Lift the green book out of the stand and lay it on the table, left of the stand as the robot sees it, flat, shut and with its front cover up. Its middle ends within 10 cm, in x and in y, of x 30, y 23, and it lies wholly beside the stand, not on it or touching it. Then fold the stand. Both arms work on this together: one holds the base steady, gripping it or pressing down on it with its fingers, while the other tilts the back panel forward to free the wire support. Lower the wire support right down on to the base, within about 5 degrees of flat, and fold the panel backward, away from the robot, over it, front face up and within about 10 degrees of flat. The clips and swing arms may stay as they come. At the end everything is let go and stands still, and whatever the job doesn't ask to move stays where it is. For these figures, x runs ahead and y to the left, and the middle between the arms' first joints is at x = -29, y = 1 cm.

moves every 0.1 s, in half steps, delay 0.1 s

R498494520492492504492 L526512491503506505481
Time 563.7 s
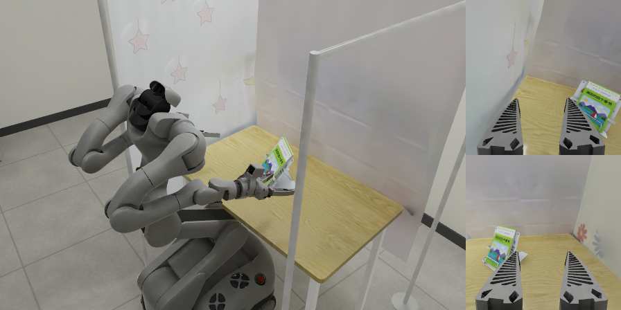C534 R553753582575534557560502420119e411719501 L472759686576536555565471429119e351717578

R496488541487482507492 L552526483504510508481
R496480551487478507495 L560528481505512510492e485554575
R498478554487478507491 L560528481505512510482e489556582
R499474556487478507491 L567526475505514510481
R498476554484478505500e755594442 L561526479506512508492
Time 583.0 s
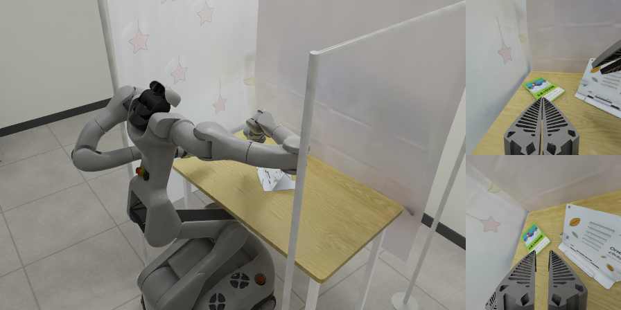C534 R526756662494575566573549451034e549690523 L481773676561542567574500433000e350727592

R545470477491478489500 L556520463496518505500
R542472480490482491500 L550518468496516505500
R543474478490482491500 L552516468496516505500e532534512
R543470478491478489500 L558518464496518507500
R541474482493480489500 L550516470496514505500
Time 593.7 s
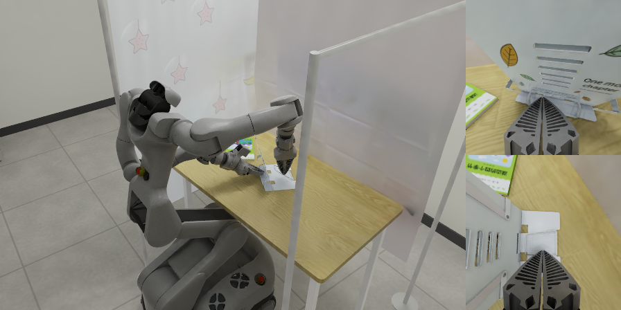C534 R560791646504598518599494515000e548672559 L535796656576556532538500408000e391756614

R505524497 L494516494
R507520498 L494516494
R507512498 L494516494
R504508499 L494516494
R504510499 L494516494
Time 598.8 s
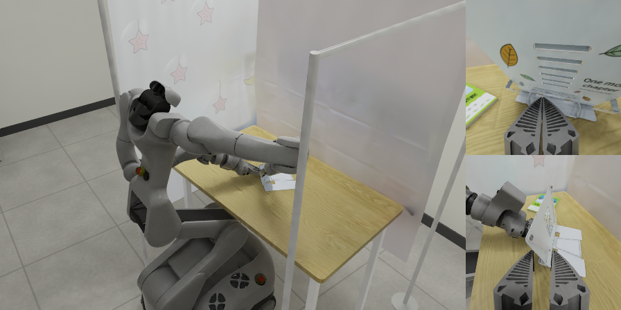C534 R538776629479577560592496538046e540676500 L535796656576556532538500408000e392756614

L494516494
L492516493
L494514494
L494516494
L494516494
L494514494
L494516494
L494516494
L494516494
L494516494
L494516494
R514496502503514509474 L494516494
R530492503507526519474 L494514494
R538494506512530521486 L494514494
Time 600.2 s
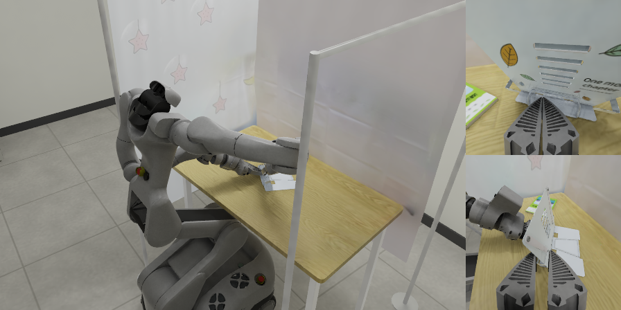C534 R541775629479575563595501530017e538678498 L535796656576556532538500408000e392756614

R539496508517530518500 L494516494
R537498508521532519500 L492516493
R536502507521532519500 L494516494
R536506507521530521500e486514485 L494516494
R534508505518528522500e494506494 L494516494
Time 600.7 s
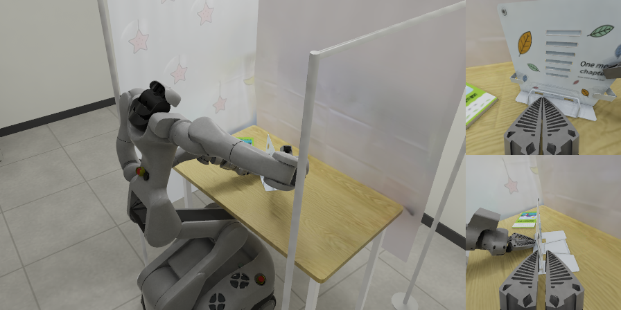C534 R550774631486559580599515506017e533684492 L535796656576556532538500408000e392756614

R539502510518526522500 L494514494
R534504511517526524500 L492514493
R526516504516524528505 L492516493
R523518505516522530505 L494516494
R524522503513520531505e520510523 L494516494
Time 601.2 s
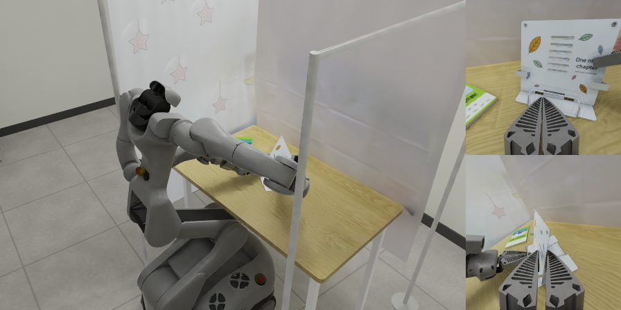C534 R558774634493544589593535490019e533687492 L535796656576556532538500408000e392756614

R522524505513520531500e519512525 L494516494
R523522507511518531500 L494514494
R521524507509518532500 L494514494
R520528502506518533500 L494516494
R518530502506518535500 L494516494
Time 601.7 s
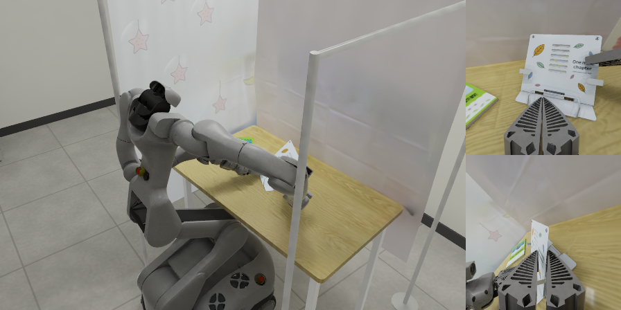C534 R567778636500532595574564479022e537692498 L535796656576556532538500408000e392756614

R516534501503518537500 L494516494
R514536502503518537500 L494516494
R514536502501516536500 L494516494
R512538502499516535500 L494514494
R510536501497516537500 L494514494
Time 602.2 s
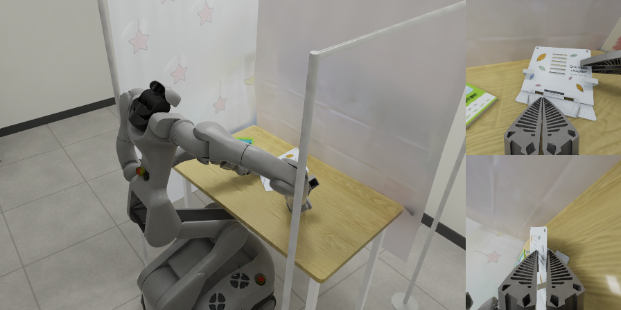C534 R573785636506530595545584470022e539696501 L535796656576556532538500408000e392756614

R509536499497516537500 L494516494
R506534495498514533500 L494516494
R504532493499514529500 L494516494
R499520485498508518500 L494516494
R495512477499504510500 L494514494
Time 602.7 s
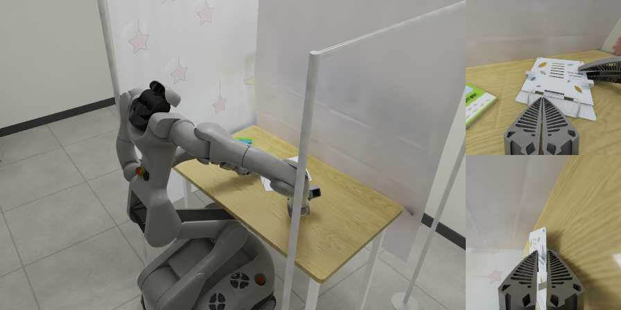C534 R575792635510533594520592465023e539698503 L535796656576556532538500408000e392756614

R495502469 L494514494
R496496467 L494516494
R496494480 L494516494
R495480475 L494516494
R491468463 L494516494
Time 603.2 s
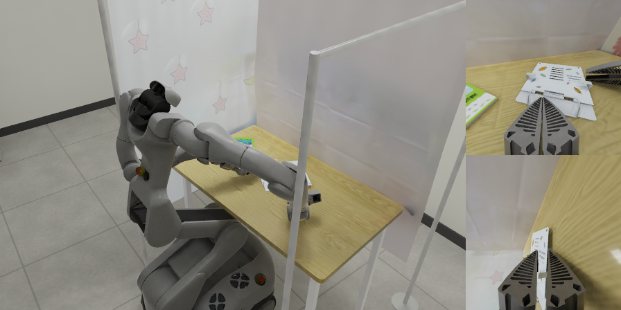C534 R574792627510534593516592465023e536697498 L535796656576556532538500408000e392756614

R498476474 L494516494
R504488493 L494516494
L494514494
L494514494
L494516494
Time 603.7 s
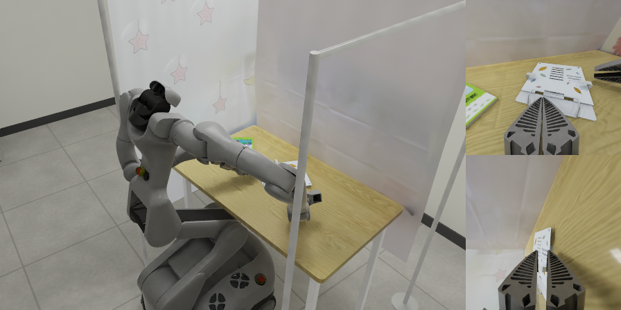C534 R574789624510534594516592465023e533695494 L535796656576556532538500408000e392756614

L494516494
L494516494
L494516494
L494516494
L494516494
L494516494
L494514494
L494514494
R499470496500500500516 L493504496
R497440489500500500516 L493492496
R502450492502500501509 L495494496
R506446494503502499514 L483482493
R499436489500500500513 L473468487
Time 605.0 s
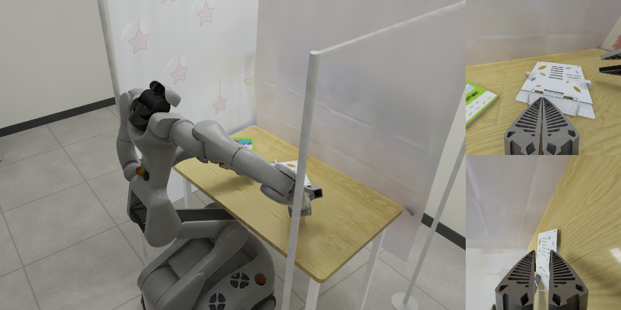C534 R573780622510535593516592464043e529692489 L534795655576558531538499408000e391756614

R502450494502500501507 L476480490
R508472502 L468482488
R500494500 L459474485
L462478488
Re507486504 L468484490499500502530
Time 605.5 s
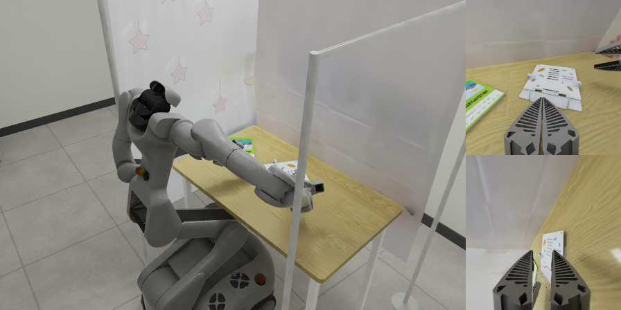C534 R574774621510534593516592465048e526691485 L526788651576558530538499407000e386754612

Re510484507 L471484491499500502530
R517480512 L473484493502500501521
R508496502 L478488495
R498510493 L482492496
R499504496 L486492498
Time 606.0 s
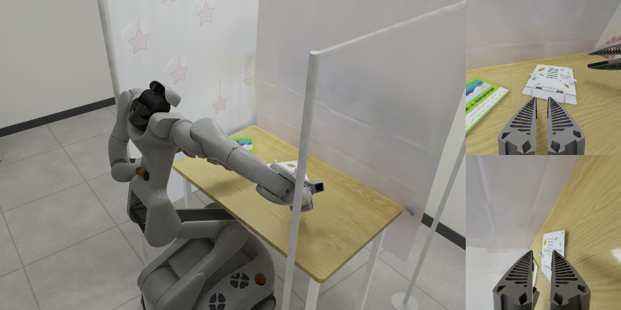C534 R573774621509534594516592465048e527690486 L521784649576558530537499407029e381753610

L486494498e496496486
L488496498e497496484
Re509486505 L489494494
Re509486505 L490492497
R506490506 L492496498
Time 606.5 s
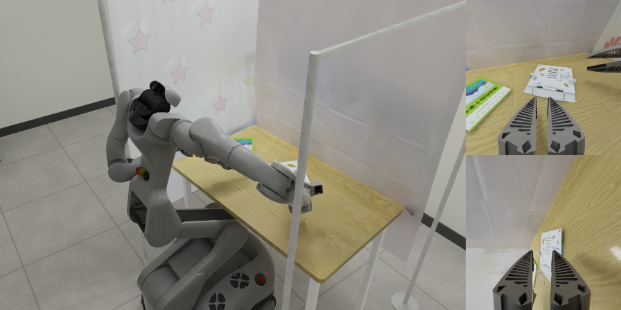C534 R573775621509534593515592464048e527689486 L519782649576558531538500407029e379752608

L494500498
R495508494
R497506495
hold
hold
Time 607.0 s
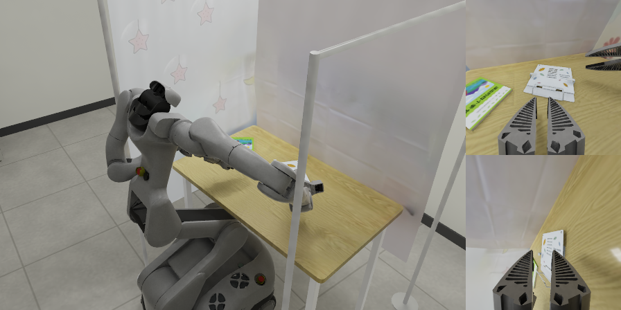C534 R573774621509534594516592465048e528688487 L518782648576558530538499407029e379752608

hold
hold
hold
hold
hold
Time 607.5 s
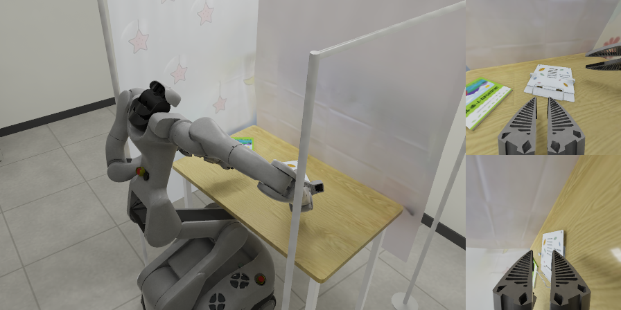C534 R573774621509534594516592465048e528688487 L518782648576558530538500407029e379752608

hold
hold
hold
hold
hold
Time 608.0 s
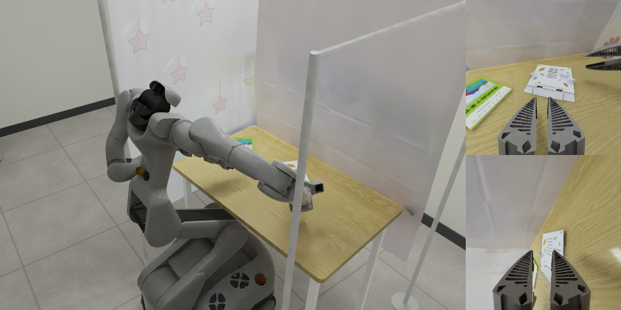C534 R573774621509534594516592465048e528688487 L518782648576558530538500407029e379752608

hold
hold
hold
hold
hold
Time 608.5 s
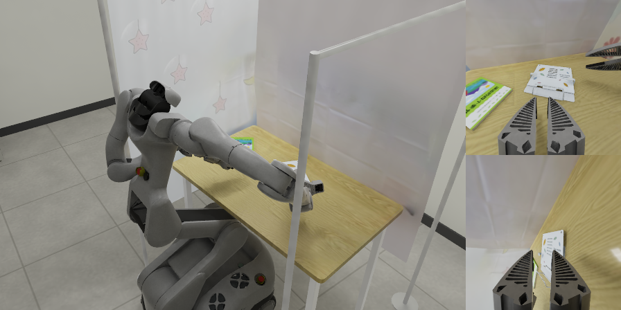C534 R573774621509534594516592465048e528688487 L518782648576558530538500407029e379752608

done
